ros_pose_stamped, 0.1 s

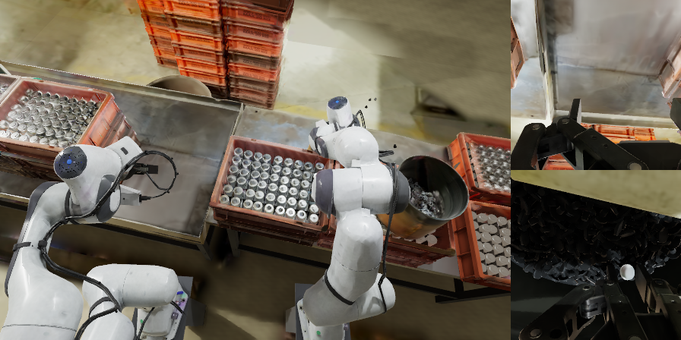R 648 -420 133, 6 -35 -93, 100 2 5, 24. L 347 352 388, 46 -1 -89, 1 100 -1, 88. Camera -84 -37 1192, 49 1 -87, 6 -100 1
right_pose: {position: {x: 0.6475, y: -0.4197, z: 0.1330}, orientation: {x: 0.691, y: 0.700, z: -0.107, w: 0.147}}
right_gripper: {position: 0.0244}
left_pose: {position: {x: 0.3474, y: 0.3523, z: 0.3881}, orientation: {x: 0.006, y: 0.972, z: -0.004, w: 0.235}}
left_gripper: {position: 0.0884}

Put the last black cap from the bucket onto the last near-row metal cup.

right_pose: {position: {x: 0.6496, y: -0.4197, z: 0.1331}, orientation: {x: 0.691, y: 0.699, z: -0.108, w: 0.147}}
right_gripper: {position: 0.0239}
